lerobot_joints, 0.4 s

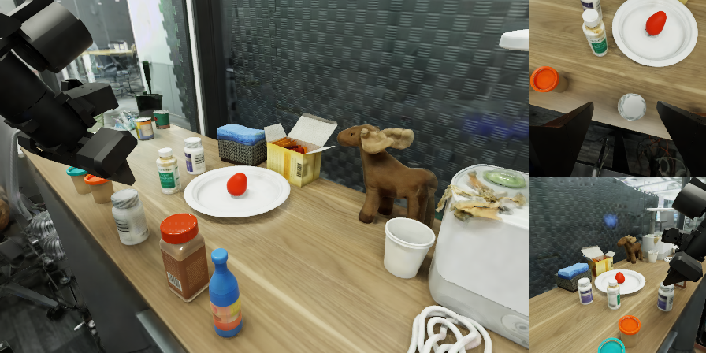R joints 10 88 63 -34 -2 -3, 373 73 119, 50 13 -86, 24 -97 0, 75. Camera 252 -370 308, 65 62 -45, 69 -72 -1
{"j1.pos": 10.2, "j2.pos": 88.0, "j3.pos": 63.1, "j4.pos": -34.4, "j5.pos": -1.9, "j6.pos": -3.3, "grip.pos": 88}

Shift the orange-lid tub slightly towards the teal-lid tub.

{"j1.pos": 10.5, "j2.pos": 87.5, "j3.pos": 63.1, "j4.pos": -34.3, "j5.pos": -2.8, "j6.pos": -4.2, "grip.pos": 85}
